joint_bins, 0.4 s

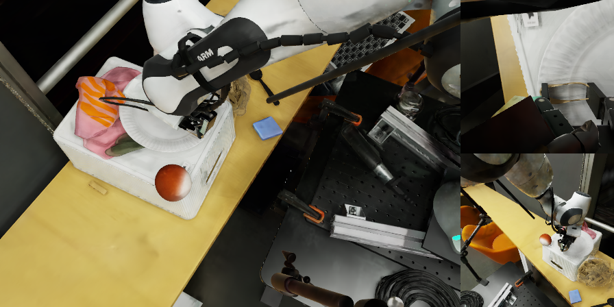R joints 22 38 -16 -106 26 135 89, 599 98 186, -12 12 -99, 98 -17 -14, 45. Camera 333 414 945, 19 -36 -91, -88 -47 0

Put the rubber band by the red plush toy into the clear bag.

128 128 129 128 128 128 128 83
